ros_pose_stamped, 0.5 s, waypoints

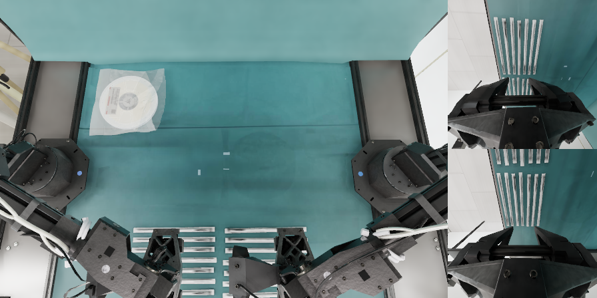R -218 -142 162, 1 -1 -100, 100 1 1, 50. L -224 92 161, 1 -3 -100, 100 2 1, 50. Camera -156 -16 796, 29 1 -96, 1 -100 -1
right_pose: {position: {x: -0.2180, y: -0.1416, z: 0.1621}, orientation: {x: 0.704, y: 0.710, z: 0.001, w: 0.005}}
right_gripper: {position: 0.0503}
left_pose: {position: {x: -0.2241, y: 0.0921, z: 0.1605}, orientation: {x: 0.702, y: 0.712, z: -0.006, w: 0.013}}
left_gripper: {position: 0.0498}

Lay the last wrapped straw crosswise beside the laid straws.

right_pose: {position: {x: -0.2275, y: -0.1345, z: 0.1698}, orientation: {x: 0.704, y: 0.710, z: -0.001, w: 0.001}}
right_gripper: {position: 0.0505}
left_pose: {position: {x: -0.2330, y: 0.1089, z: 0.1686}, orientation: {x: 0.701, y: 0.713, z: -0.002, w: 0.004}}
left_gripper: {position: 0.0507}
